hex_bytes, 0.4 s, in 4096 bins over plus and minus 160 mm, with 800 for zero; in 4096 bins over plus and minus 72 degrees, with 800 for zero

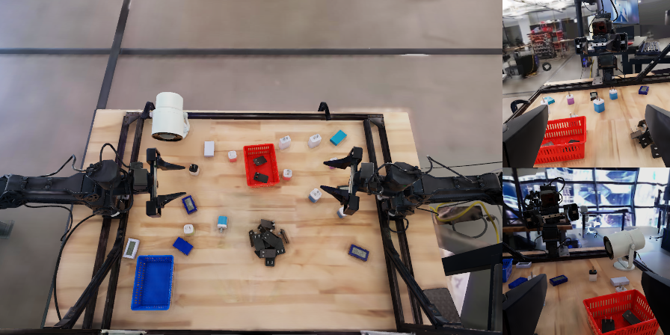R 215 813 339, -98 -1 20, 20 -2 98, 68. L -188 812 321, 100 1 9, 9 14 -99, 68. Camera 1041, 1 91 41, 100 -1 0

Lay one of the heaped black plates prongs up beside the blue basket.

65552C9CC85C4DE9AD7D1582B7B9E267D4A67E49ED
